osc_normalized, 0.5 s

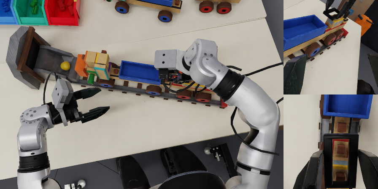R 337 -73 148, 3 24 -97, 97 -25 -3, 36. L 291 143 194, 20 -95 -23, -85 -29 44, 64. Camera 138 62 822, 23 -4 -97, -17 -98 0

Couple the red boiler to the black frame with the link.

[0.038, 0.049, -0.052, 0.005, 0.012, -0.017, 1.00, 0.000, 0.000, 0.000, 0.000, 0.000, 0.000, -0.56]
